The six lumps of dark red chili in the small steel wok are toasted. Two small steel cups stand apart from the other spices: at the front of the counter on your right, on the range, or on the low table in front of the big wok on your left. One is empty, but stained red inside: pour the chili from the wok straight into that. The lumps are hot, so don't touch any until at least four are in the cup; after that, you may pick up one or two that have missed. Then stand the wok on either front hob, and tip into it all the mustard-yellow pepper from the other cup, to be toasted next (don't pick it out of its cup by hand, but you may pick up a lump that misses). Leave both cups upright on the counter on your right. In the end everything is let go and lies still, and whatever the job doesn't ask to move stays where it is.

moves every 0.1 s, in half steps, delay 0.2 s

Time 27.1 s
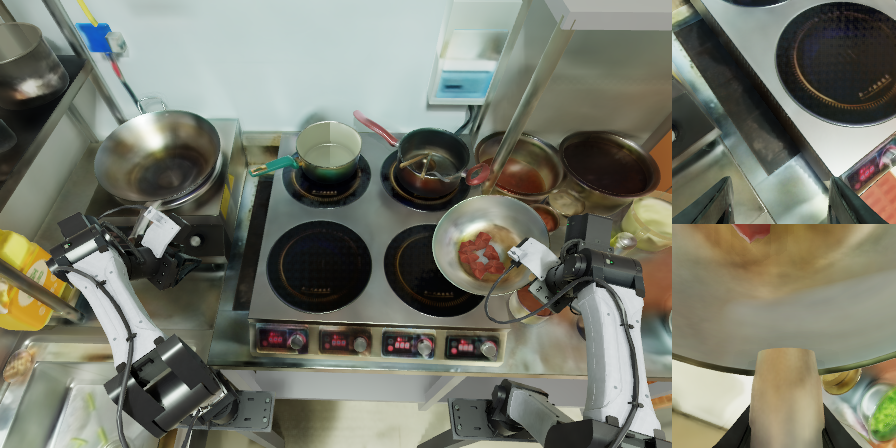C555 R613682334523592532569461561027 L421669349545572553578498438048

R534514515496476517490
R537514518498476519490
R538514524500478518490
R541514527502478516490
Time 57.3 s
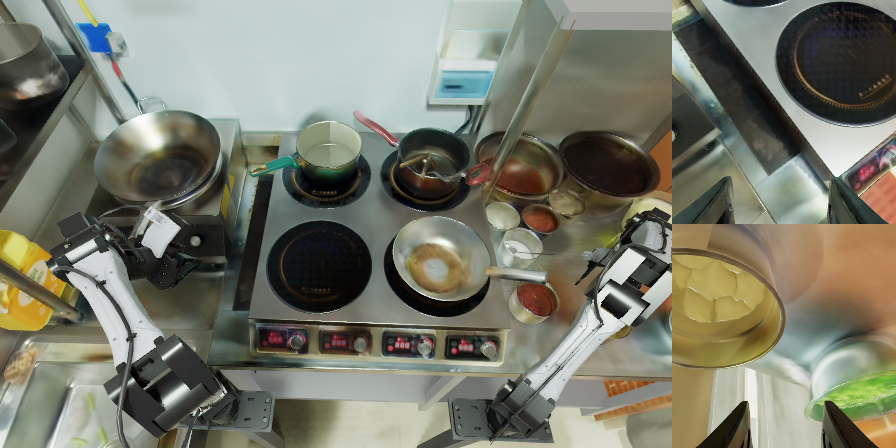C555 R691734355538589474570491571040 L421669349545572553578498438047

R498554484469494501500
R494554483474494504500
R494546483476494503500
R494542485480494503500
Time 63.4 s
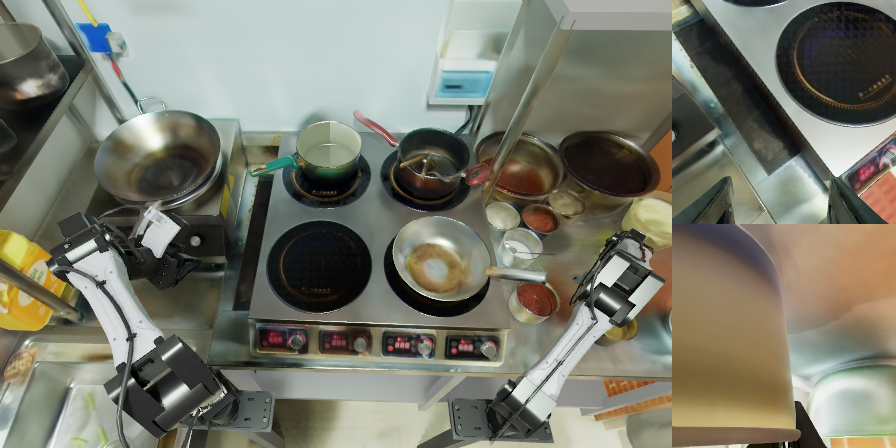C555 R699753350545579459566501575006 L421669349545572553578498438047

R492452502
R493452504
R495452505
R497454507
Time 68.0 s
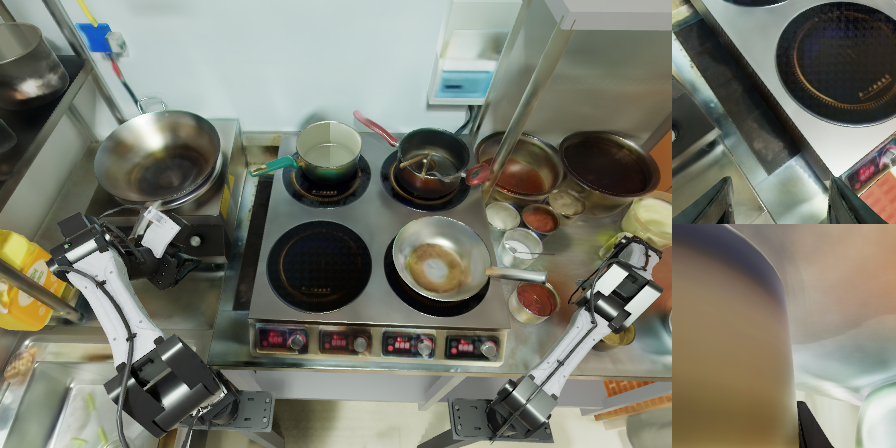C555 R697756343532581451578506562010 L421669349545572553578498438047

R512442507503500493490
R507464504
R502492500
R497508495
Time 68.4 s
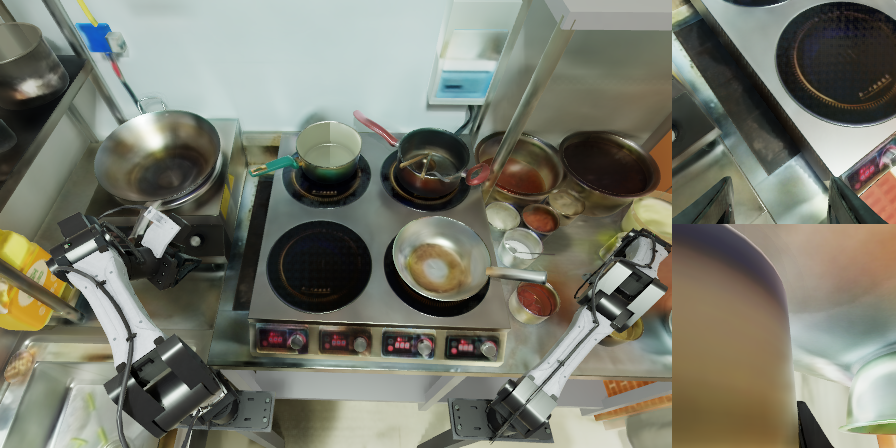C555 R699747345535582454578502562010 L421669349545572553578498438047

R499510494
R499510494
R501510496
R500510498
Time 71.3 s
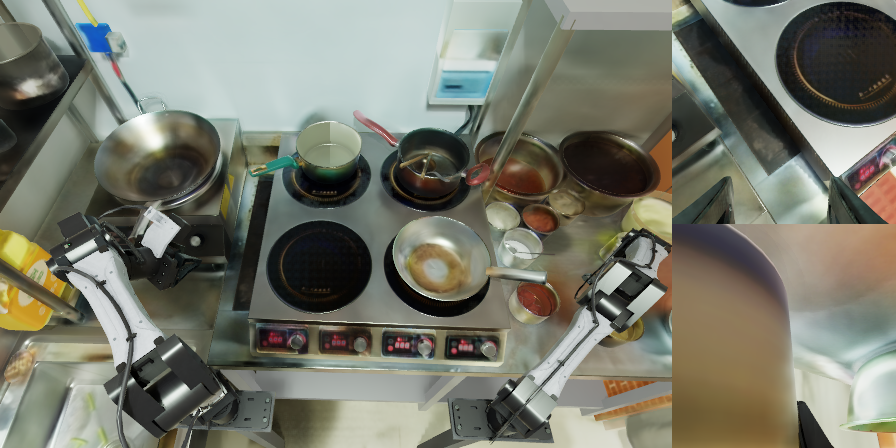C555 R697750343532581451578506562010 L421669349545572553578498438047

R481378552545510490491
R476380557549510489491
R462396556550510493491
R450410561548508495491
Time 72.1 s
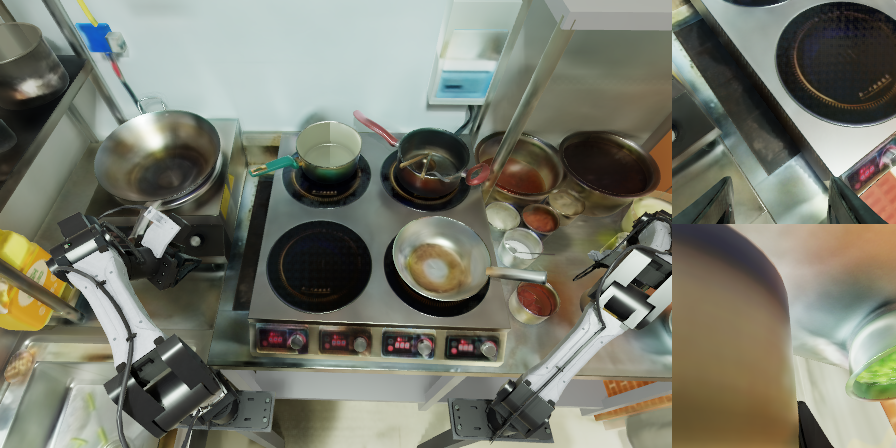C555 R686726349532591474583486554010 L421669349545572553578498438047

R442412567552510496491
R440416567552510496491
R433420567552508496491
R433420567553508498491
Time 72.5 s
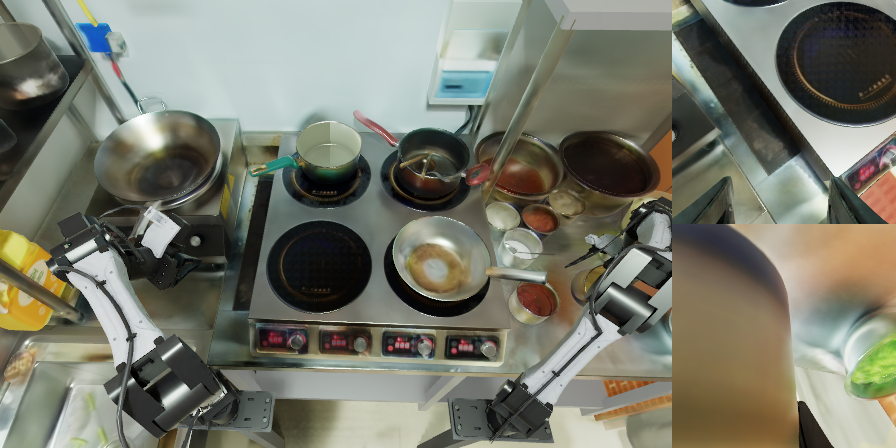C555 R677716354533594488585476547010 L421669349545572553578498438047

R433420567553508498491
R434420571555510498491
R430422570553510498491
R426424571553508498491
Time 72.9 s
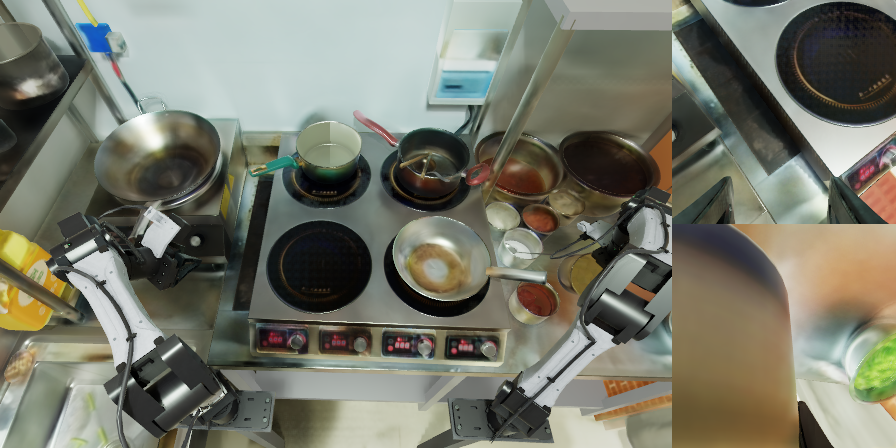C555 R664707359533594502587468539010 L421669349545572553578498438047

R424426571553508498491
R426428571553508500491
R426428571553508500491
R424428571553508500491
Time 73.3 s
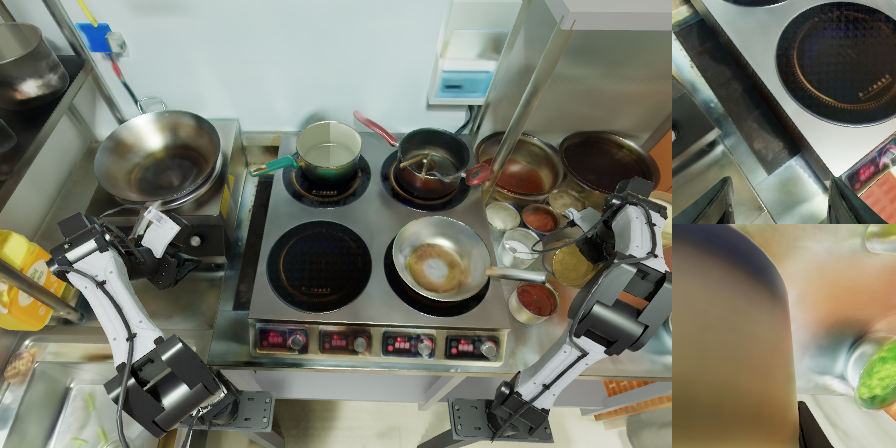C555 R652701364535593513587463532010 L421669349545572553578498438047

R422430571551508500491
R420430572552506502491
R420432572552508502491
R419436568552508502491
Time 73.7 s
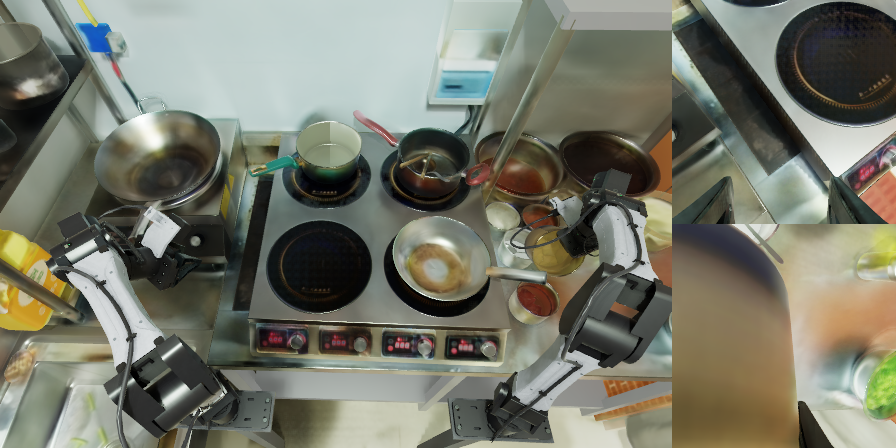C555 R641696369535591523588459526010 L421669349545572553578498438047

R417436569552508502491
R419436568552508502491
R421436568552508502491
R419436568552510502491
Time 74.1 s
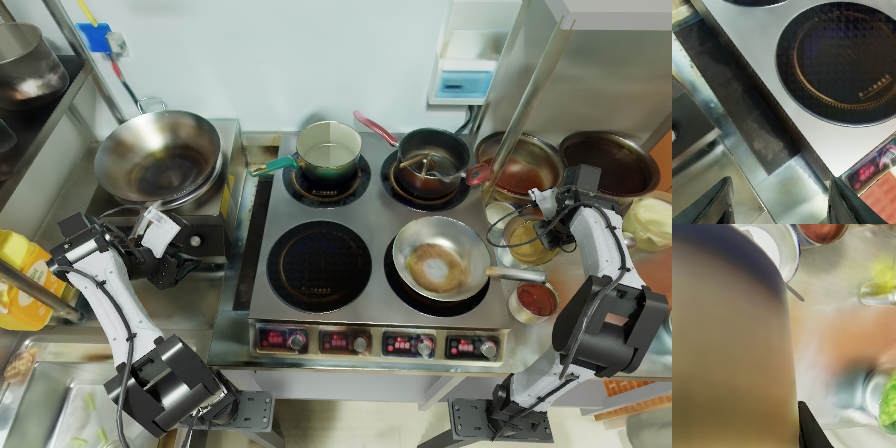C555 R627693373535588532588458520010 L421669349545572553578498438047

R417440569552510502491
R417440569552510504491
R417444567553510506491
R418442564553510506491
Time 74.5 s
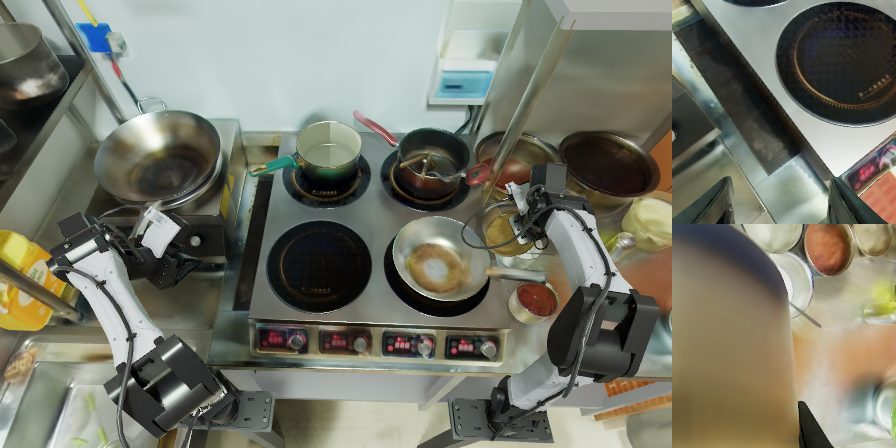C555 R613692378536584540588455515010 L421669349545572553578498438047

R415444565553510506491
R412446564553510508491
R412450564554510510491
R414456561554510510491
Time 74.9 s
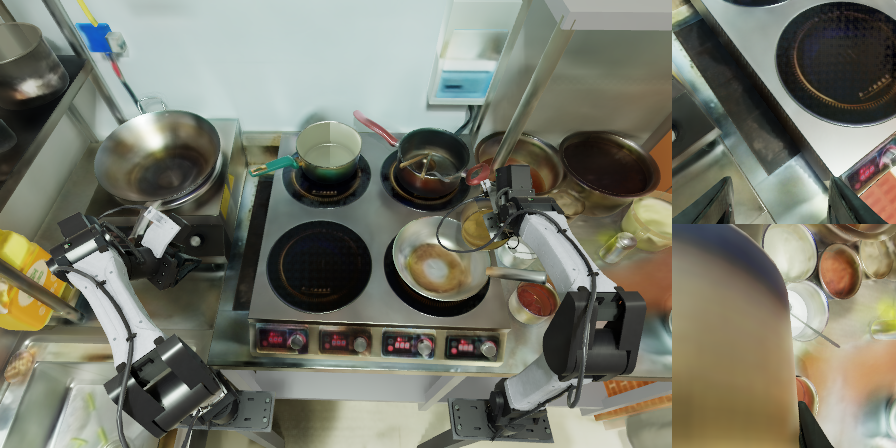C555 R600692382537580547588453511010 L421669349545572553578498438047

R417460558556512510491
R421466557556512512491
R445468548562510510491
R470468538568508509491
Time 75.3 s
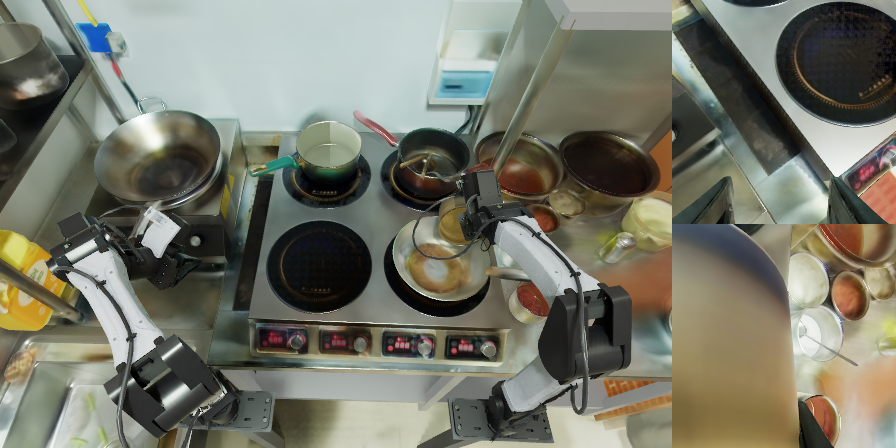C555 R587693384538574556587451505010 L421669349545572553578498438047

R486456530572508508491
R487426532580506508491
R479398542586504509491
R477390544588500508491
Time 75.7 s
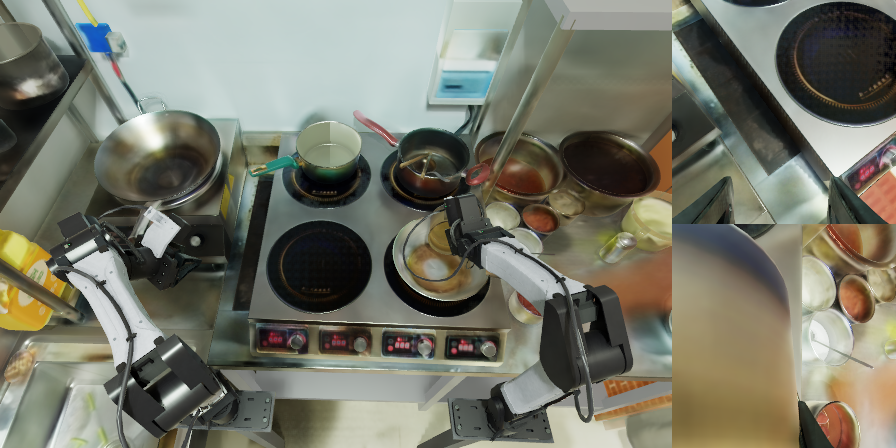C555 R585702381542566562585448498010 L421669349545572553578498438047

R478396540584500507491
R481402533580500508491
R481402531578500509491
R480398527576498509491
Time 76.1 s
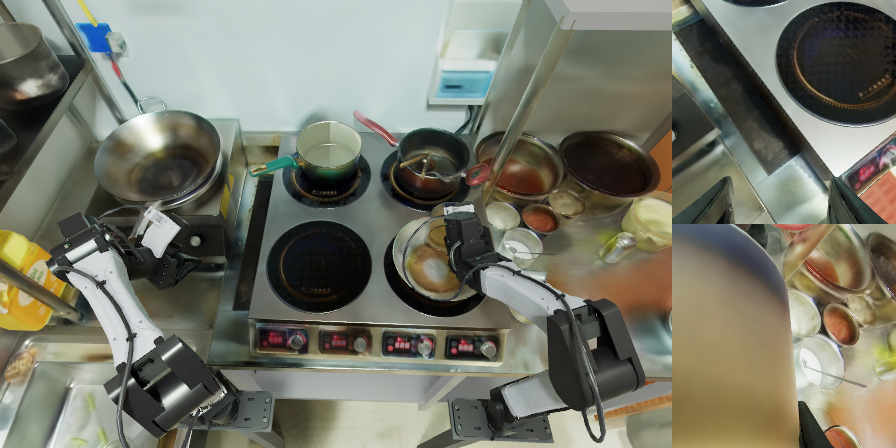C555 R585700381543550575584447488010 L421669349545572553578498438047

R482394527576498511491
R481394523575498511491
R482398521573498512491
R481404517571498512491
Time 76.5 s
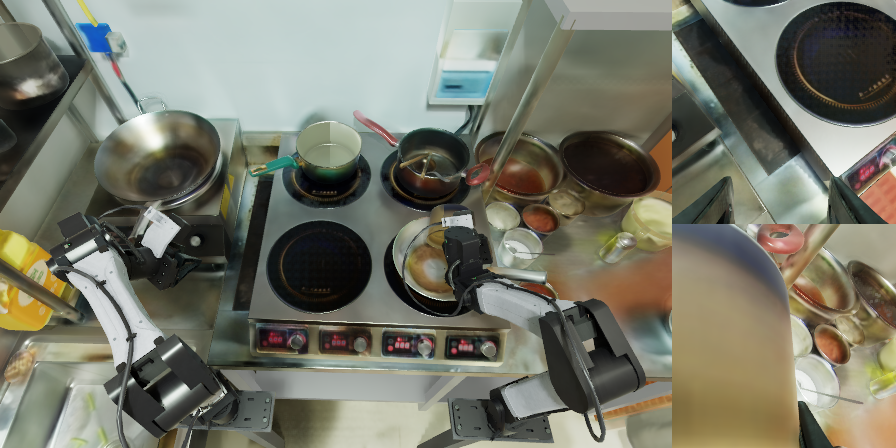C555 R584699381543533584582447479010 L421669349545572553578498438047

R483416514566496511491
R482426510562496510491
R483432506558496509491
R482430504558494509491
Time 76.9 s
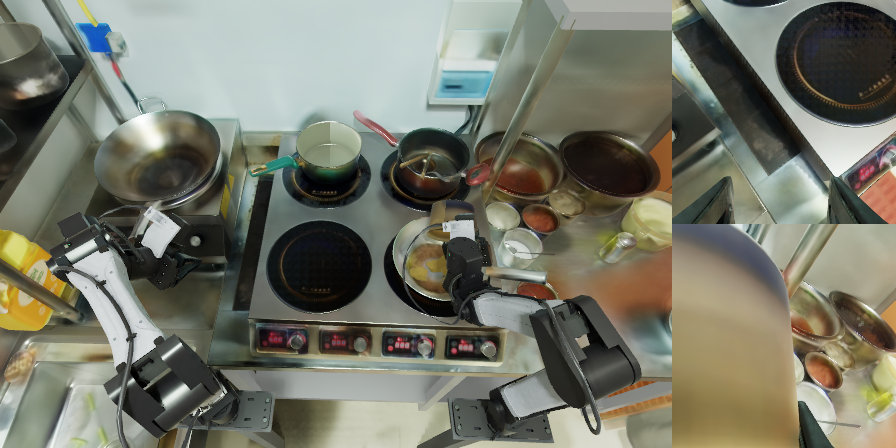C555 R584696381544520588581450471010 L421669349545572553578498438047

R482428502556494510491
R484430502554494510491
R484432502546494512491
R486436501540492511491
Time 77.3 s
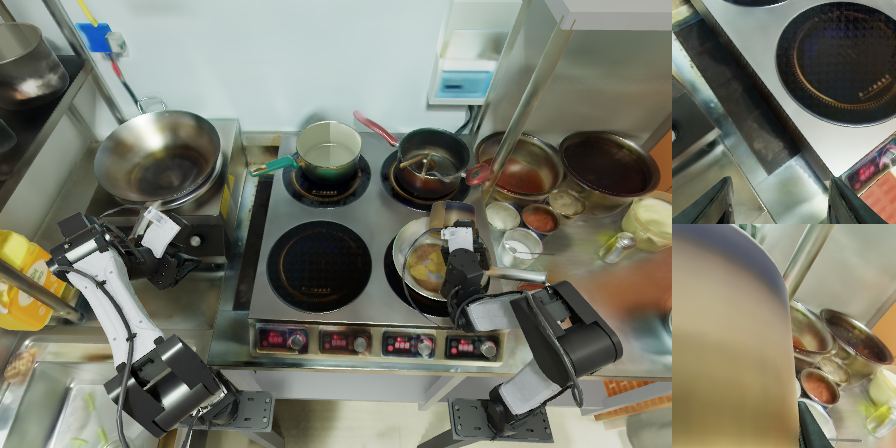C555 R583695381544507589580452464010 L421669349545572553578498438047

R486440501533492511491
R486448501529492512491
R486454503525492511491
R484458504525492511491
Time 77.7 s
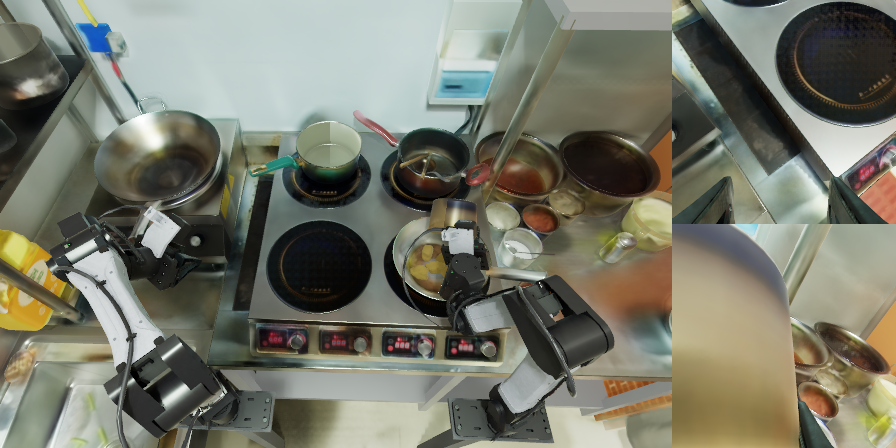C555 R583692381544503590581455462010 L421669349545572553578498438047

R486460503523492509491
R488466503520494508491
R492472502516496507491
R494480501512496506491
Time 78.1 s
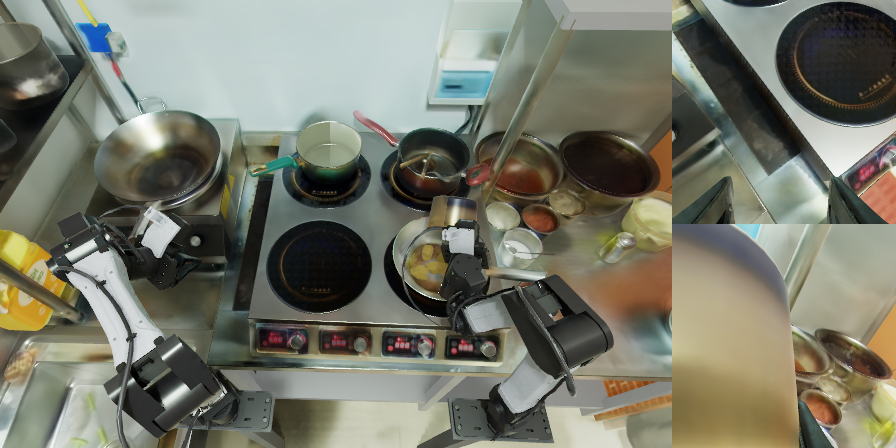C555 R582690381543499590582459460010 L421669349545572553578498438047

R496486501507498503491
R498494500
hold
hold
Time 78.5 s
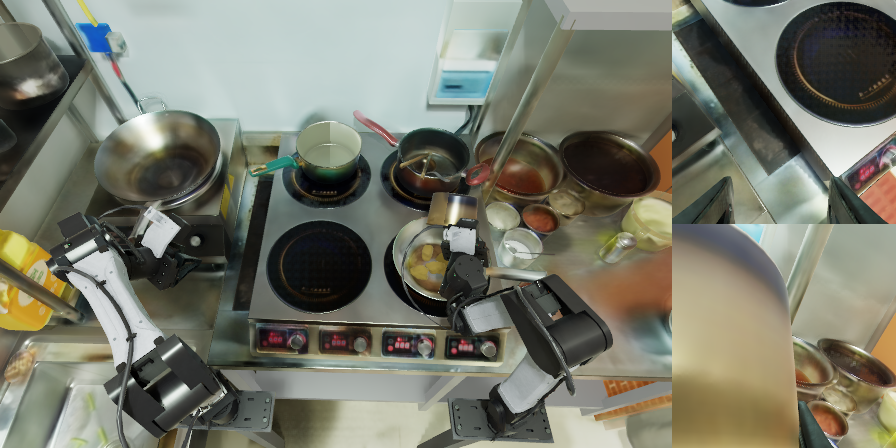C555 R582687381542495591583462460010 L421669349545572553578498438047

hold
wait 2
R511494502494498501491
R519484504490496502491
R542474503484492504491
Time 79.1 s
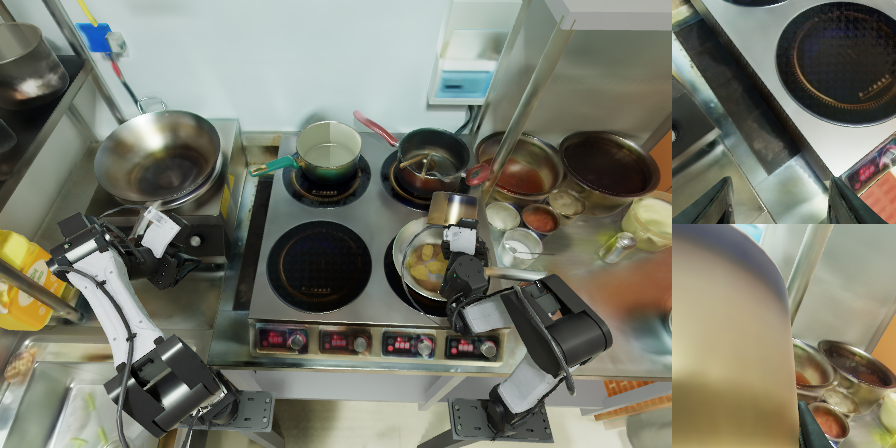C555 R581687381541495591584462460010 L421669349545572553578498438047

R562464500481490508491
R574474499475488508491
R572490500467484508491
R568506503461480507491
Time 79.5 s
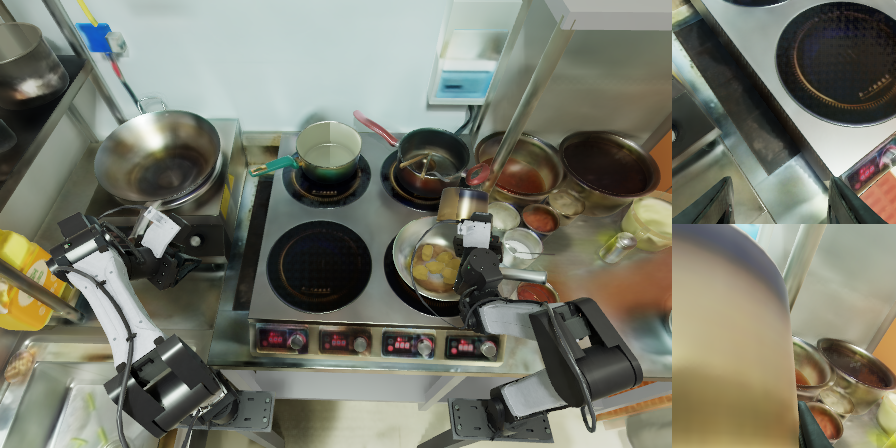C555 R593680380539502592585462464010 L421669349545572553578498438047

R566512501459478508491
R566514499459476510491
R563512496459476510491
R562510494459474508491
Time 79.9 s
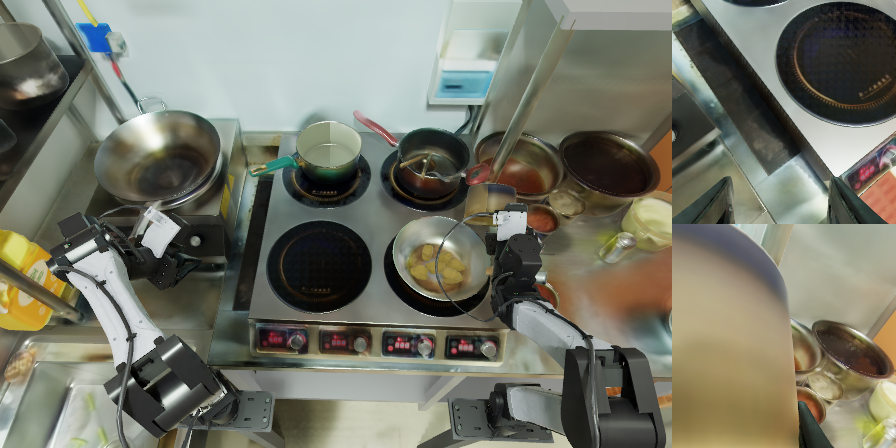C555 R606680380535517592588460474010 L421669349545572553578498438047

R561508490461474507491
R561510488460474505491
R560516486458474506491
R558530486454474505491
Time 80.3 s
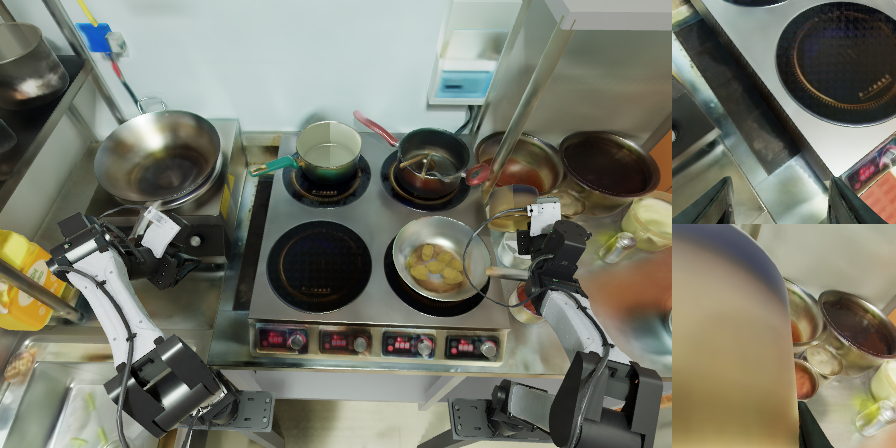C555 R622680379528536589591460487010 L421669349545572553578498438047

R558536484454474505491
R557538481451474503491
R558538476453474503491
R558540474451476501491
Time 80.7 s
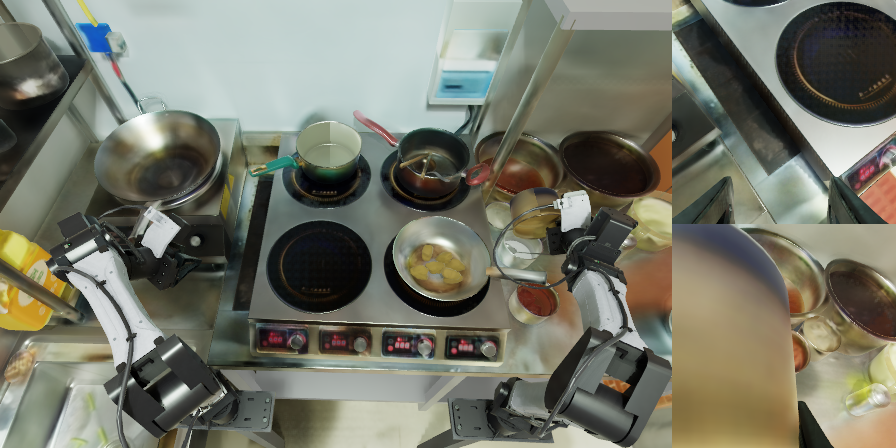C555 R634684378522552582592460500010 L421669349545572553578498438047

R555544471451476501491
R552550467449476502491
R551554463449478502491
R550558458447478502491
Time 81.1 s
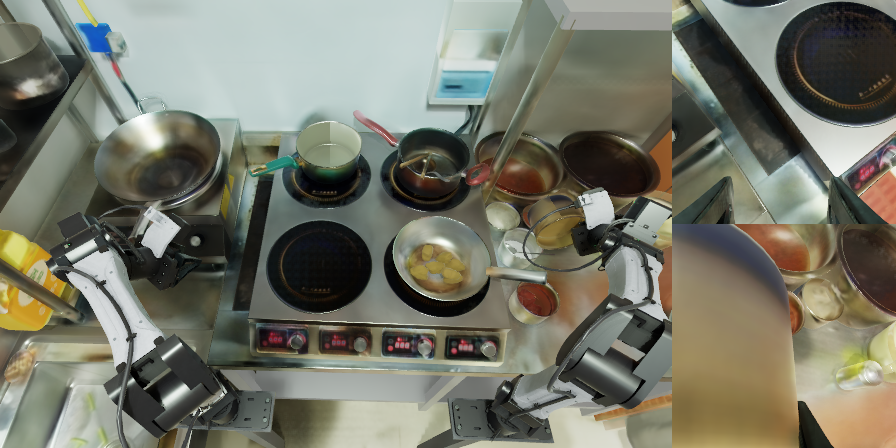C555 R649689377518571569590460518010 L421669349545572553578498438047

R549560456447480500491
R550562451444482499491
R549564447444484499491
R548566444442484497491
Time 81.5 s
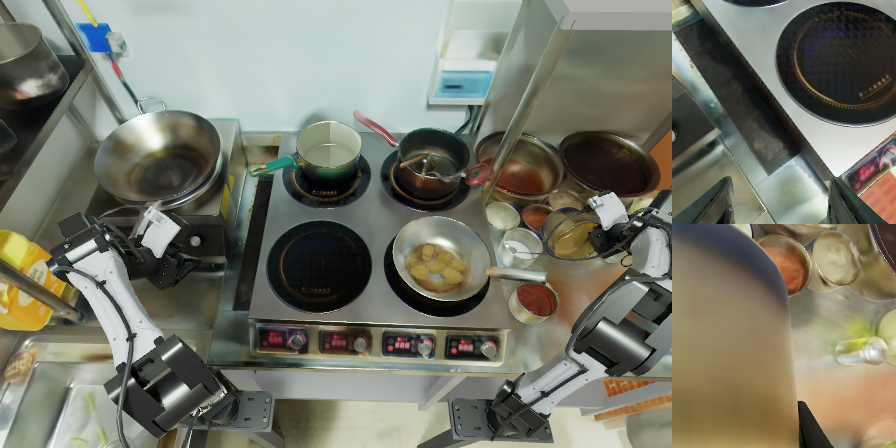C555 R660697375515583553587463533010 L421669349545572553578498438047

R548568440442484497491
R545570436442486497491
R542572433442486497491
R541572431441486495491
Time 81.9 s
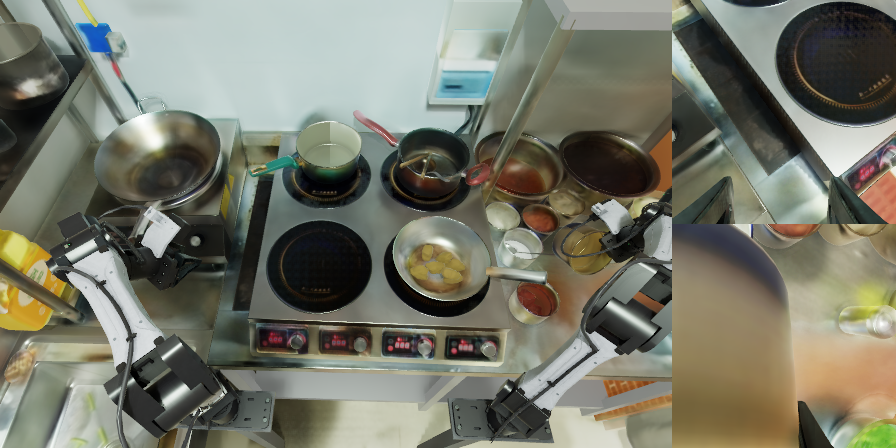C555 R669706372517592536583467544010 L421669349545572553578498438047

R541572429441486495491
R539572429441488495491
R539572427443488495491
R536572426443488495491
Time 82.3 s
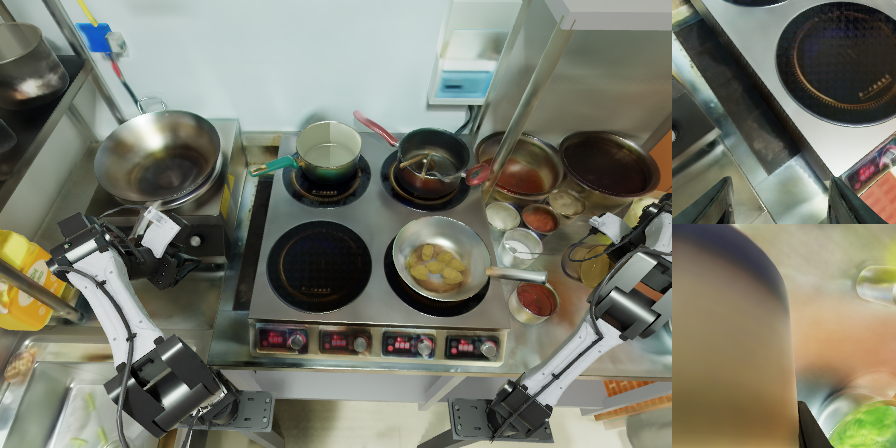C555 R678717367522596516579473555010 L421669349545572553578498438047

R536570424443488495491
R536570426443488493491
R536568424445490492491
R534570424445490492491
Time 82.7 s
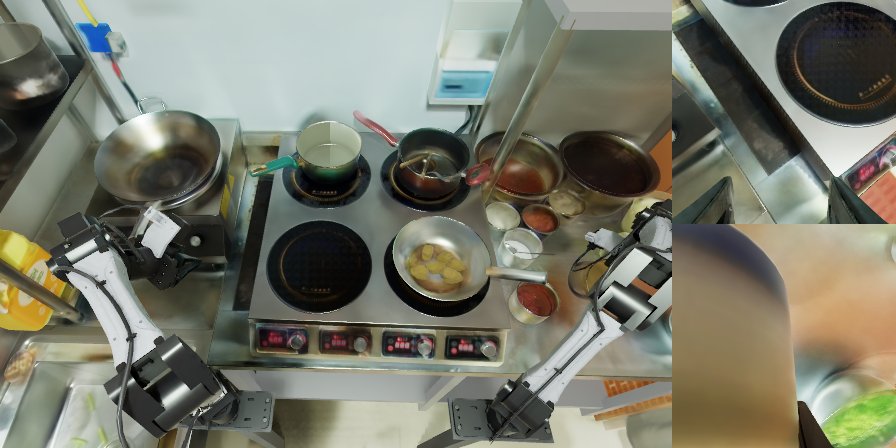C555 R686730362529596495574481564010 L421669349545572553578498438047

R534568426447490492491
R535568428448488489491
R531564431449488491491
R521542440458492495491
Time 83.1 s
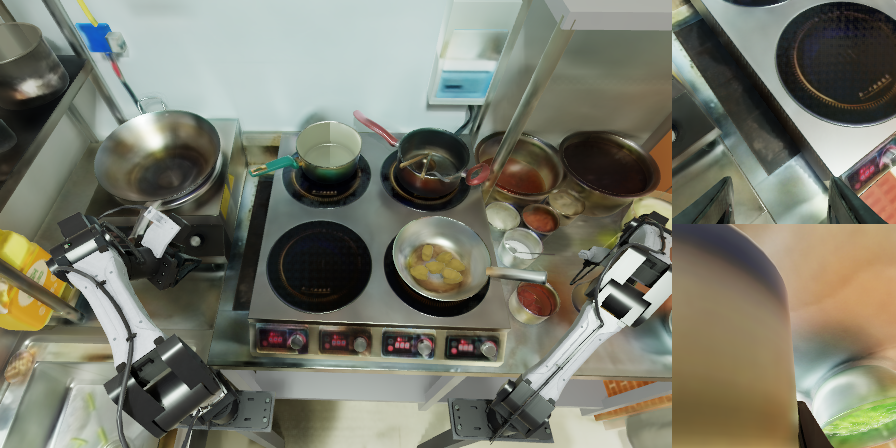C555 R692742356536591479570488570010 L421669349545572553578498438047

R515536443460492497491
R512528446465494498491
R511526450467494498491
R505528452469494499491
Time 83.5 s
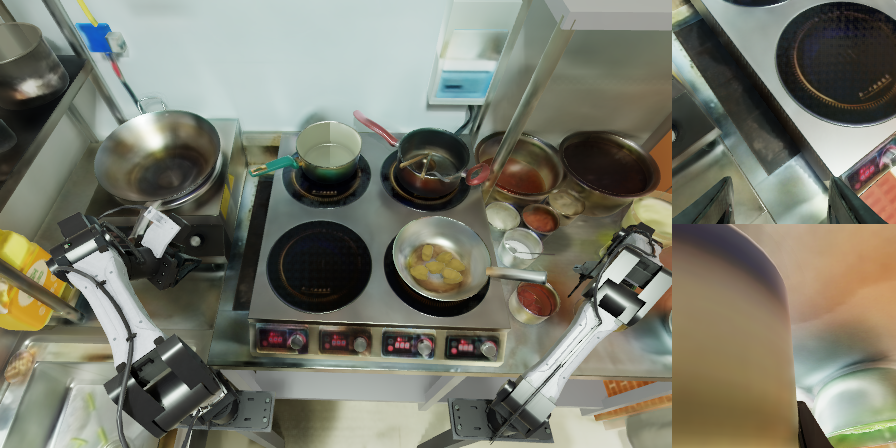C555 R695748353541587471568492573010 L421669349545572553578498438047

R500526455470496503491
R494522458472496504491
R492522457473498506491
R490514457475498508491
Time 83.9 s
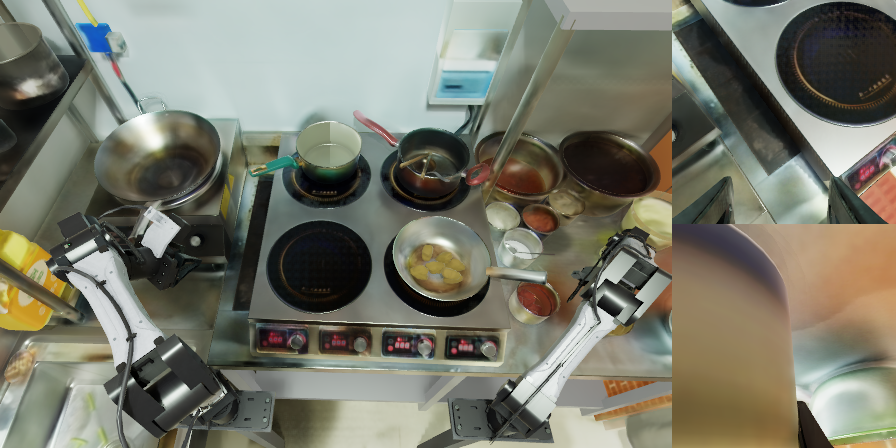C555 R697753352544584468567493574010 L421669349545572553578498438047

R492512459477498507491
R491516461479498509491
R489520461479498509491
R489522461479498509491
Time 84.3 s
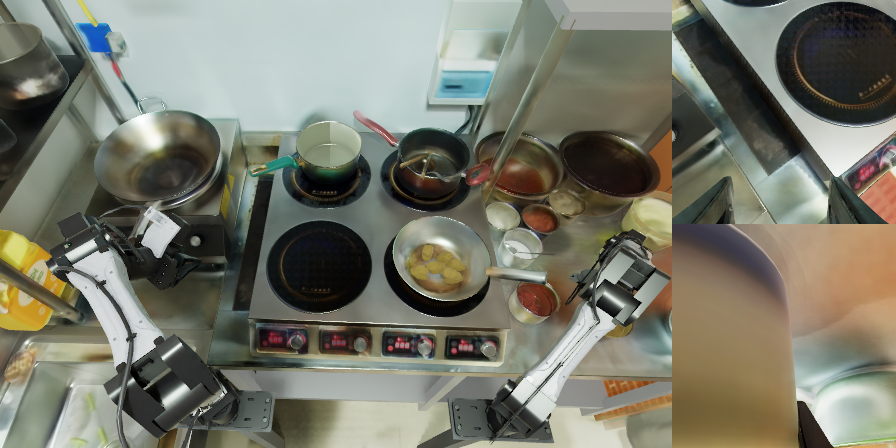C555 R697754352545583466567494574010 L421669349545572553578498438047

R487522462480498511491
R487522460480500511491
R485522460480500511491
R485520460480500511491
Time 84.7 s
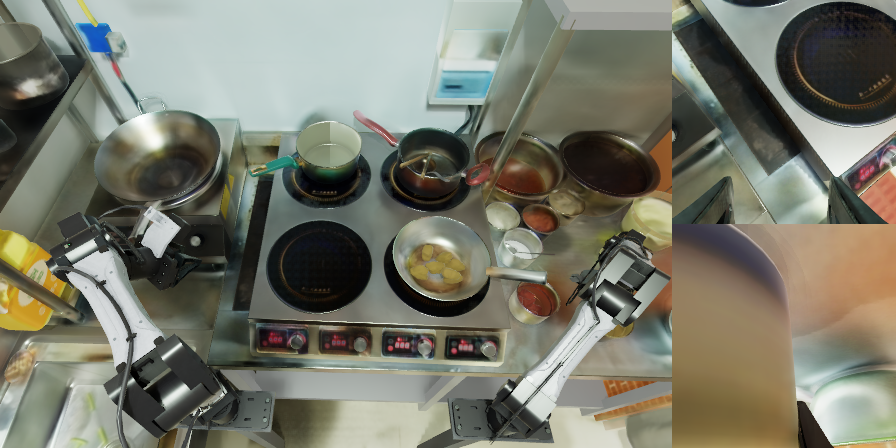C555 R698754352546582466566494575010 L421669349545572553578498438047

R485520460480500511491
R484520465482500510491
R483518469486500511491
R482514475490500511491
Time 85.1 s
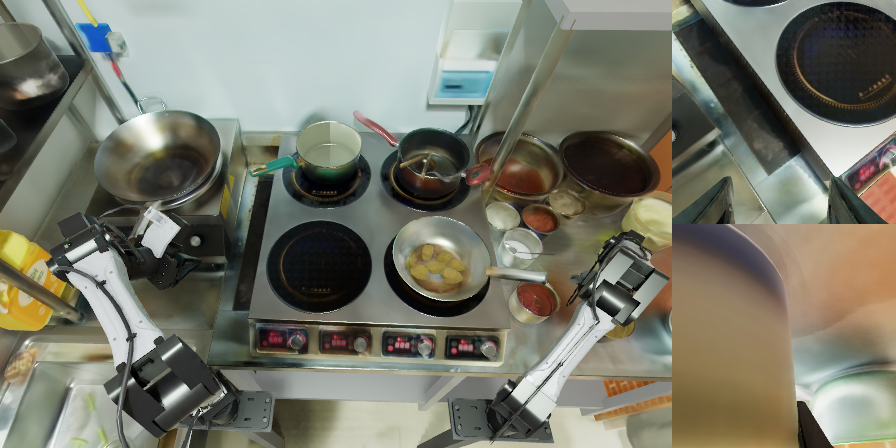C555 R698755350546581462566498575010 L421669349545572553578498438047

R486508483496500507491
R489506490497500505491
R490504494
R490504494
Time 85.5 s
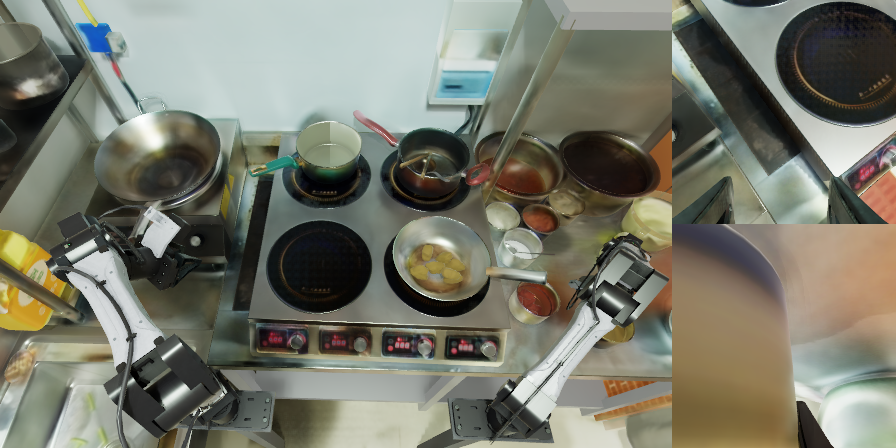C555 R697756348544581460566501575010 L421669349545572553578498438047

R493502497
R498500500500500500491
R498500500500500500528
R498500500500500500528
R499498502500500500522
R501492506
R501474512
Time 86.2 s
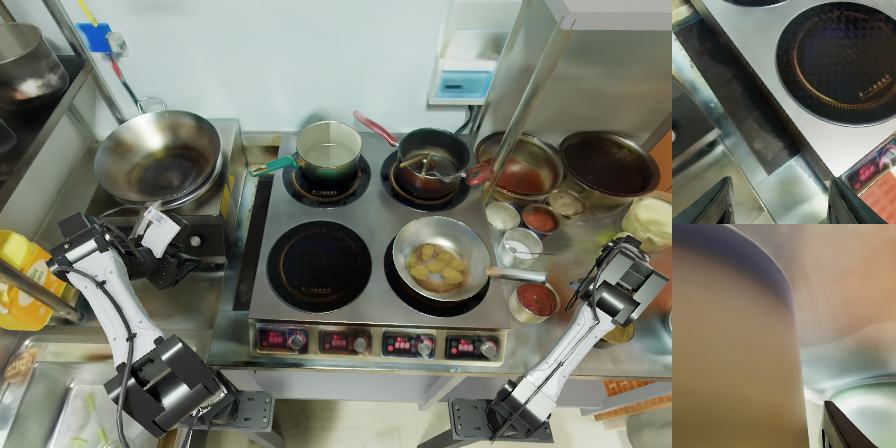C555 R696757347543581459566503575037 L421669349545572553578498438047

R499458515
R498438517
R498418519505500495500
R500390527507500494511
